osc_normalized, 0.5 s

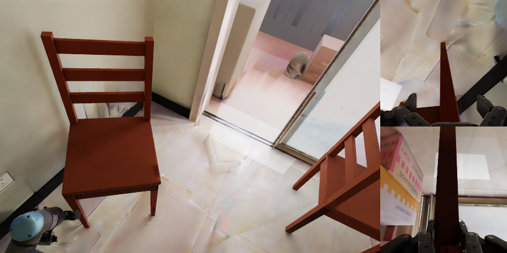R 237 -1241 345, 74 -44 -51, 50 87 -2, 36. L 379 353 409, 47 -2 -88, 1 100 -2, 87. Camera -10 8 1447, 66 -15 -74, -5 -99 16

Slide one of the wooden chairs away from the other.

[0.001, -0.024, -0.004, 0.002, 0.003, 0.026, 1.00, 0.000, 0.000, 0.000, 0.000, 0.000, 0.000, -1.00]
